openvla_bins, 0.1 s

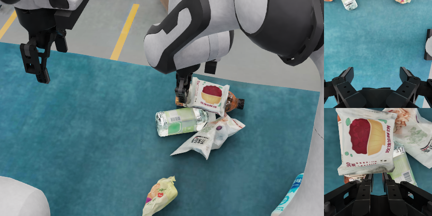R 58 -37 1017, 0 66 75, -23 73 -65, 18. L -215 -88 749, -2 65 76, -21 74 -64, 85. Camera 829, 0 -65 -76

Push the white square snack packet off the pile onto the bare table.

138 131 126 128 128 128 55 128 128 128 128 128 128 255
